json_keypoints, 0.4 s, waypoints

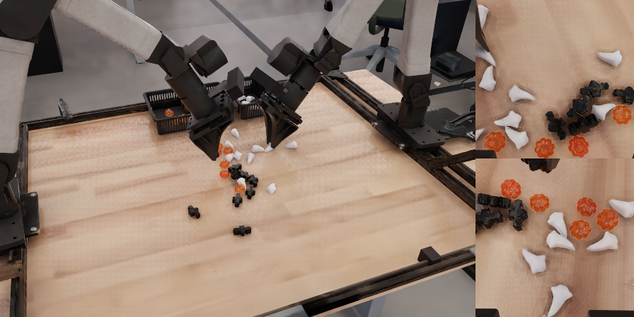R 76 -131 17, -8 65 -76, 99 13 1, 14. L 41 35 55, -21 -49 -85, -93 37 2, 31. Camera -727 264 595, 77 -29 -57, -35 -94 0
{"right": {"points": [86.1, -208.3, 108.0, 59.3, -133.0, 16.9, 93.4, -128.3, 17.2]}, "left": {"points": [66.0, 93.4, 156.2, 17.3, 44.1, 55.0, 64.8, 25.3, 54.2]}}

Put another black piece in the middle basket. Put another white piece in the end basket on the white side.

{"right": {"points": [86.0, -208.4, 108.2, 66.4, -132.2, 17.1, 86.3, -129.5, 17.3]}, "left": {"points": [195.9, 61.3, 209.7, 173.5, -2.9, 110.3, 193.2, -6.2, 110.0]}}
